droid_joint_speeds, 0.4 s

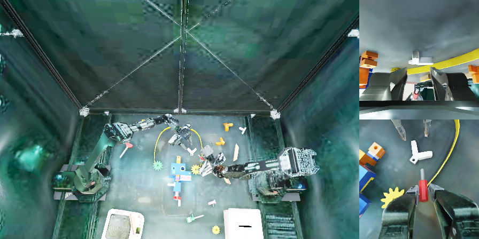R joints -2 -3 48 -64 35 105, 107 -129 78, 52 38 -76, 59 -81 0, 11. L joints 38 43 -12 -60 65 112, 200 -51 40, -55 -58 -61, 71 -70 2, 35. Camera -226 20 1231, 44 -2 -90, 1 -100 2

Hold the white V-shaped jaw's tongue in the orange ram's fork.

[0.00, 0.00, 0.00, 0.00, 0.00, 0.00, 1.00, 0.00, 0.05, 0.01, -0.03, -0.03, 0.05, 0.34]
